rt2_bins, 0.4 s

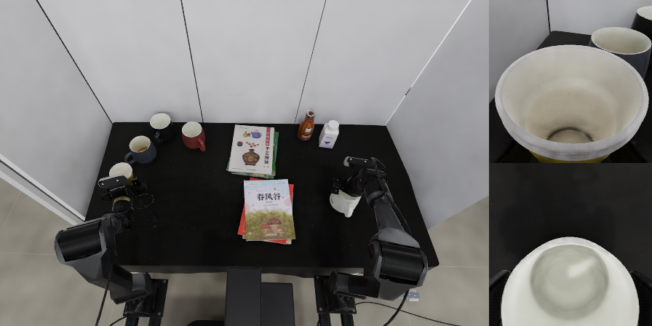R 301 -371 100, 31 -7 -95, -21 -98 1, 87. L 362 408 80, 88 25 -41, 27 -96 -1, 56. Camera -117 3 970, 52 -2 -85, -2 -100 1

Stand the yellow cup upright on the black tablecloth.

0 130 116 118 129 128 119 138 120 146 115 127 129 141 115
